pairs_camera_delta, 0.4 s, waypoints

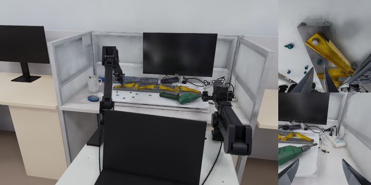R 456 6 1232, 20 -27 94, 98 -2 -22, 88. L -121 -65 1551, 33 89 32, 16 -38 91, 21. Camera 593, 1 -92 -39

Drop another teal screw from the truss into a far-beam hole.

R: position x=+0 y=+0 z=+0 | L: position x=+0 y=+15 z=+7 rotation rx=+0.4 ry=+2.7 rz=+1.3 grip=+1
